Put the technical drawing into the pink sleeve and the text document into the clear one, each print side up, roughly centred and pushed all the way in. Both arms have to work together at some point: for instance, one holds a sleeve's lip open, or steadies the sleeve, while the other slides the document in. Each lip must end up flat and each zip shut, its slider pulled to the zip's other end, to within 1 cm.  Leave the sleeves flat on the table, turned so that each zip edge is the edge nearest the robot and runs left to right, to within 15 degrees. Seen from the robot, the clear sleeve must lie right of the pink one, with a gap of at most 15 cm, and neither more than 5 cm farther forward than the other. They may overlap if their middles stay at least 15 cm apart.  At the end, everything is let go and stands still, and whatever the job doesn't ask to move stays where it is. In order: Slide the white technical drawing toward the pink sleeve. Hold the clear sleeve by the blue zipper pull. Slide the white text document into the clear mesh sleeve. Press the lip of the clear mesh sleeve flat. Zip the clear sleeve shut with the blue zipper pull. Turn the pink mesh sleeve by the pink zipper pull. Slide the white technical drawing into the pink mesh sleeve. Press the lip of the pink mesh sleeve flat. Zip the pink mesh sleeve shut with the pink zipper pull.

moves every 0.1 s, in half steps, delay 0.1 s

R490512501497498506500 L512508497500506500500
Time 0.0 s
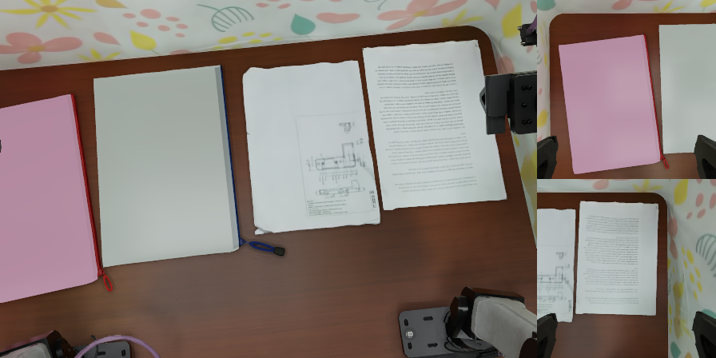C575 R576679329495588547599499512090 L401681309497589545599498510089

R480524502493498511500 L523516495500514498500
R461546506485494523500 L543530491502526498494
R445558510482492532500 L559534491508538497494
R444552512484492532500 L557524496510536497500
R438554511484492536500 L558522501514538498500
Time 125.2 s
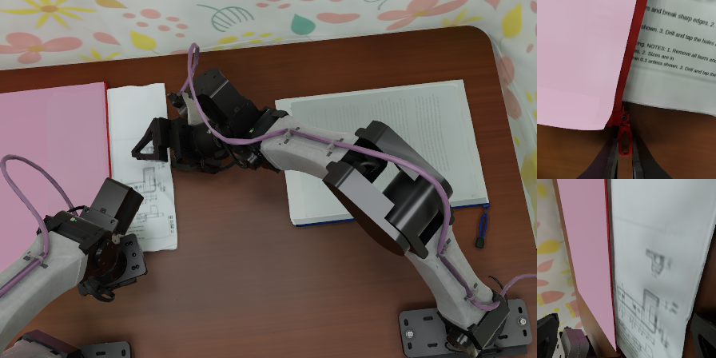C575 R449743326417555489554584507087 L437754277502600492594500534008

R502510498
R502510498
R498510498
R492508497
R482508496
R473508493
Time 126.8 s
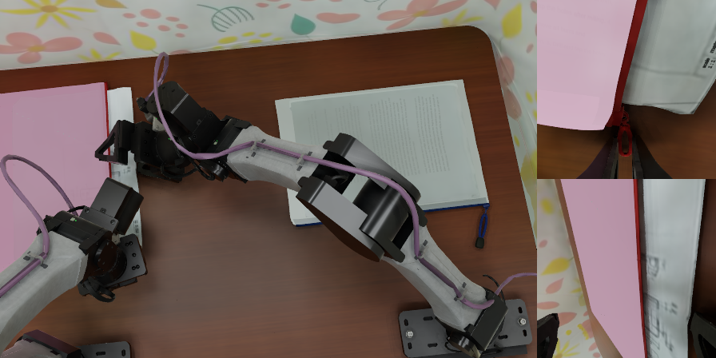C575 R433743325416554498554584494087 L437754277503600492594500534008

R470504519485548506500
R472502519487546507500
R474502517489534505500
R474500513494524503500
R475500511496514502500
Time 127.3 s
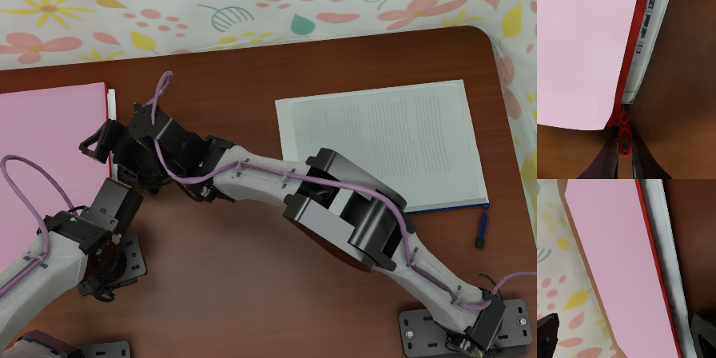C575 R428743326416552513549584478087 L437754277503600492594500534008

R477498507498508500500
R477498503
R480496502
R484496500
R486496498
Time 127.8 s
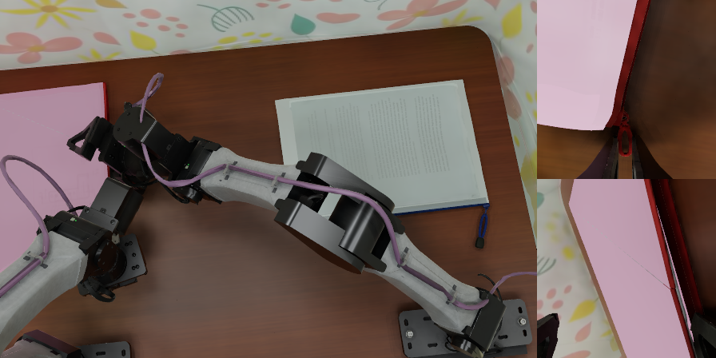C575 R423743327416552517548584475087 L437754277503600492594500534008

R484496496
R484496496
R482496496
R480496496
R483494494
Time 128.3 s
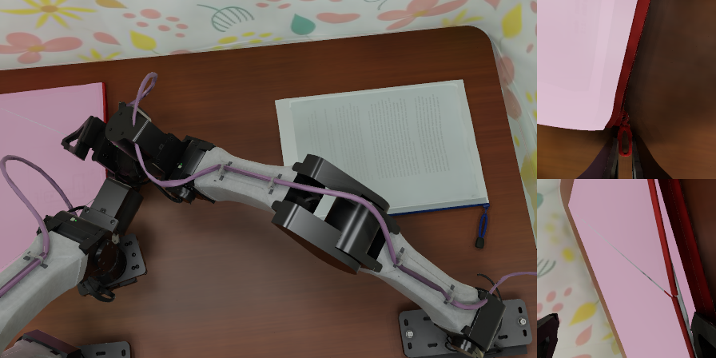C575 R421743327417554517549583474087 L436754277502600492594501535008

R485494494
R489496493
R489494493 L504500500
R489494493 L504500500
R489494493
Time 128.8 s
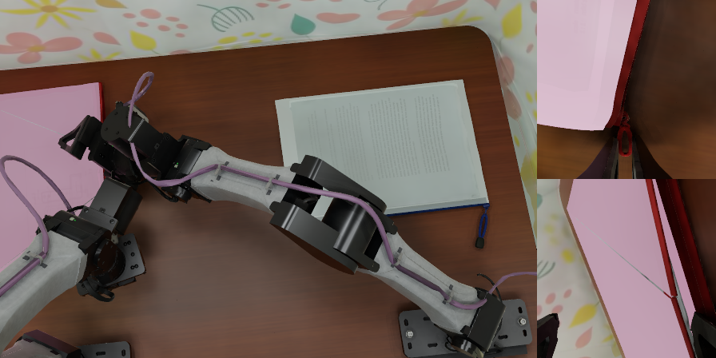C575 R420743327418554518549583474087 L436754277501600492593502535008

R489494493
R489494493 L504500500
R489494493 L504500500
R489494493
R489494493
R489494493
R489494493
R489494493
R489494493
R489494493
R489494493
R489494493
R499490494
R507486495
R525480497
R544472499
R556450504500498502494 L502498498
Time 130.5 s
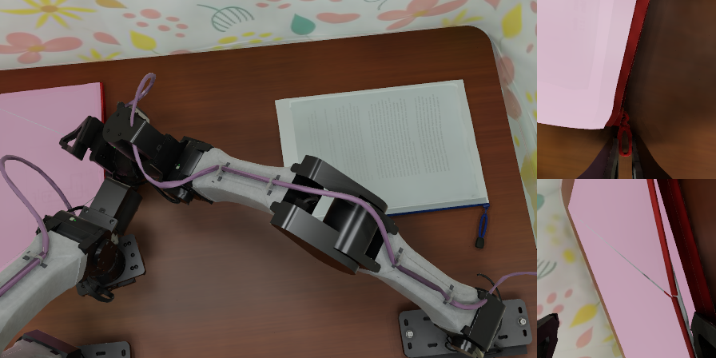C575 R421742327417553518548584474087 L436754276502600491594501534008

R560428507500496502494
R547396509502496504477 L496490502502492502492
R535362514505496511480 L494482501502490504492
R520340516510494515489 L494476503504490504492
R507354513512494519489 L493478505504490504492
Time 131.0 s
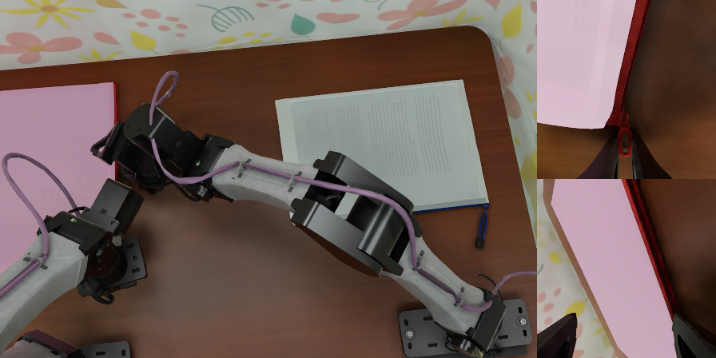C575 R432739326422560516554578469062 L438753275504599490596499529008

R515366514518486518489 L490478497503502506492
R524376515523480515494 L487478487503512506492
R536392516529468509500 L485482474505526507492
R542400519537460508500 L482488468505536509492
R545410515542452507492 L472496461503542510492
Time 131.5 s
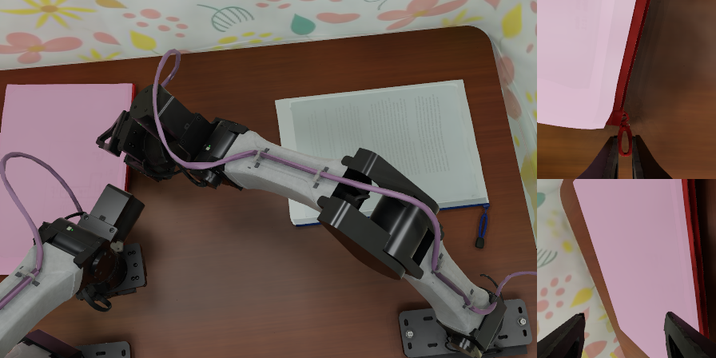C575 R436731327422561512558578477052 L439750273506600492598496518008

R545424509543448507492 L468500462501544512492
R546428505546446505492 L463498472501544510492
R544426505545444507500 L460498477503546510492
R544422505547444507494 L451500484503548510492
R542420507547444509500 L443500486505550513492
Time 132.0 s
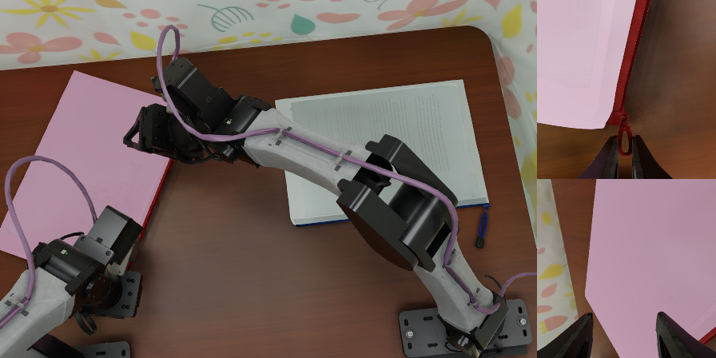C575 R447732329425567500566574509039 L437750266504599491598494482008

R541418509547444509494 L434500493505550513492
R539414510547444511500 L432500496505550513492
R537410512549444512494 L431500502505552513492
R535408514549442512500 L433502507503556512492
R537410514549442512494 L434502513503558512492
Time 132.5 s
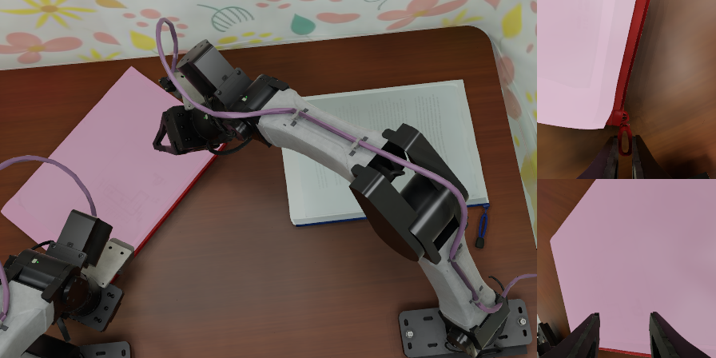C575 R457733329432573490564565541030 L428750266502600493588495453008

R537414514547444511500 L435500519503558512492
R541424511545444511494 L439500527503558512492
R543430511545444509495 L440500533503558512492
R541432511545444509493 L444498548505558511492
R539432514545444509500 L449494563509558509492
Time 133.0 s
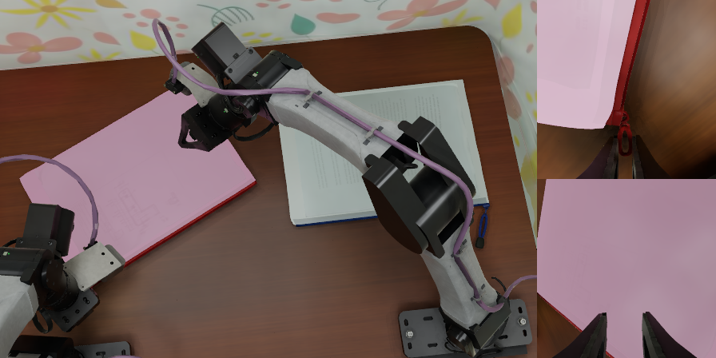C575 R465732330440578484549552570020 L418751268497600491566495425008

R541436515545446507494 L454494569509558509492
R542440519546446505500 L456494571509554509492
R546446519546448505494 L463498560509542509492
R546448521546448503500 L468504549509528509492
R546450521546450503495 L474506533507514511492
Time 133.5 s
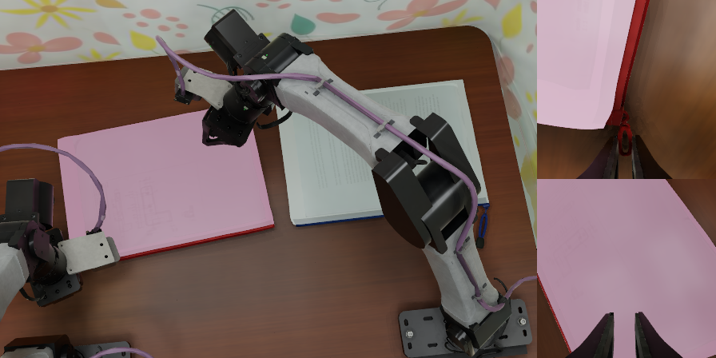C575 R474732330449584481526536590011 L415752278497600495538497407008

R546446523546448503500 L477508524505504511492
R530440521537462508500 L478502518505496511492
R526436523537464510500 L479498512503492510492
R524434523537468510500 L479496508503490508492
R524434523535468510500 L479496506503490508492
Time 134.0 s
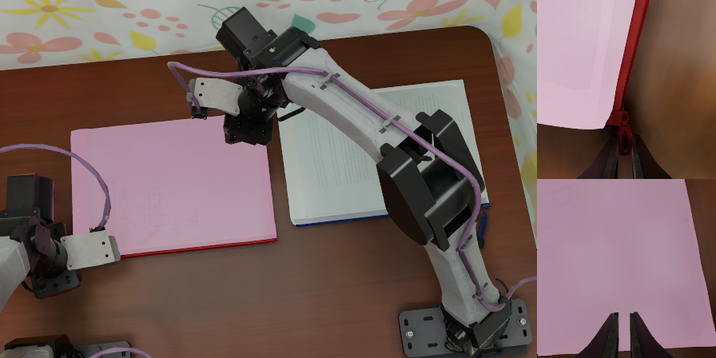C575 R481734330458589482506522597007 L414754281496600496532498405008

R518436518529476511500 L481496504501490508492
R518444516525480511500 L482496502501490508492
R517448514523482511500 L484496502501490508492
R519448514523480509500 L487498505501490506492
R518446516523480509500 L491498505502492504492
